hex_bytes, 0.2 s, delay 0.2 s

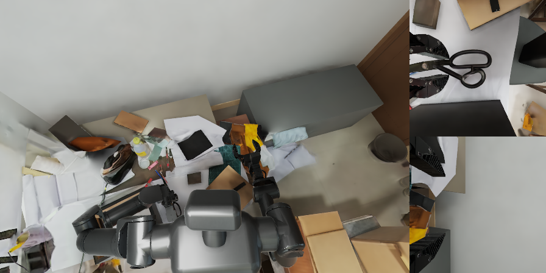R 220 1148 478, -21 24 95, 97 -3 22, 105. L -211 1291 151, 0 100 0, -94 0 -35, 33. Camera 1394, -1 91 41, 100 1 0

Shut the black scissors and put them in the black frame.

8008008008008008000008118D662C8037F3715D48
